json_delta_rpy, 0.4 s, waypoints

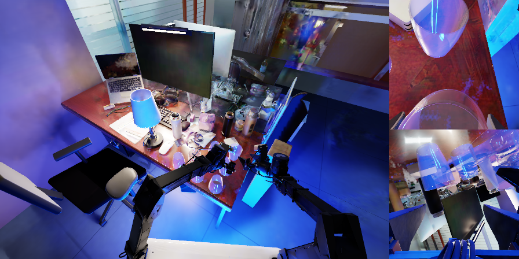R 431 -186 144, 73 57 -37, -47 82 34, 87. L 407 -81 114, 49 -53 -69, -59 -79 19, 65. Camera -52 56 846, 69 4 -73, 6 -100 0

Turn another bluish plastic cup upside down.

{"right": {"position": {"x": 7.5, "y": -10.9, "z": -10.9}, "rotation": {"roll": -15.0, "pitch": -3.1, "yaw": 5.1}, "grip": 1.00}, "left": {"position": {"x": 0.7, "y": -0.7, "z": -26.3}, "rotation": {"roll": 11.7, "pitch": -1.8, "yaw": -7.2}, "grip": 0.51}}
